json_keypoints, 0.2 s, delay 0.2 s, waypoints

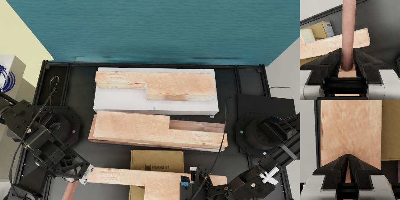R -227 -87 158, 1 50 -87, 100 -4 -1, 0. L -187 246 301, -37 -10 -92, 28 94 -22, 17. Camera -182 29 915, 35 1 -94, 2 -100 0
{"right": {"points": [-229.2, -146.9, 262.0, -237.5, -86.7, 158.1, -217.5, -87.4, 158.0]}, "left": {"points": [-142.8, 257.9, 411.8, -181.9, 263.2, 296.9, -192.4, 228.1, 305.0]}}

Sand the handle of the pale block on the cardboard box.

{"right": {"points": [-228.9, -148.5, 250.4, -235.3, -92.6, 144.0, -215.4, -93.3, 144.3]}, "left": {"points": [-169.8, 264.2, 475.4, -144.1, 246.0, 359.2, -149.7, 227.1, 362.6]}}
